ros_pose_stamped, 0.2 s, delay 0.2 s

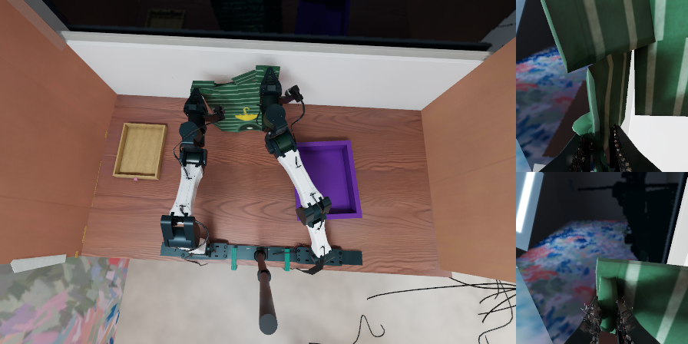R 591 5 484, 98 5 19, 19 4 -98, 11. L 553 257 410, 99 6 13, 12 1 -99, 12. Camera 73 19 1164, 26 1 -97, 4 -100 0
right_pose: {position: {x: 0.5912, y: 0.0051, z: 0.4835}, orientation: {x: -0.455, y: 0.445, z: -0.522, w: 0.568}}
right_gripper: {position: 0.0113}
left_pose: {position: {x: 0.5529, y: 0.2574, z: 0.4101}, orientation: {x: -0.482, y: 0.453, z: -0.512, w: 0.548}}
left_gripper: {position: 0.0117}

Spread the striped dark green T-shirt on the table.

right_pose: {position: {x: 0.6167, y: 0.0001, z: 0.4705}, orientation: {x: -0.454, y: 0.412, z: -0.540, w: 0.576}}
right_gripper: {position: 0.0000}
left_pose: {position: {x: 0.5729, y: 0.2454, z: 0.4193}, orientation: {x: -0.461, y: 0.441, z: -0.533, w: 0.556}}
left_gripper: {position: 0.0000}
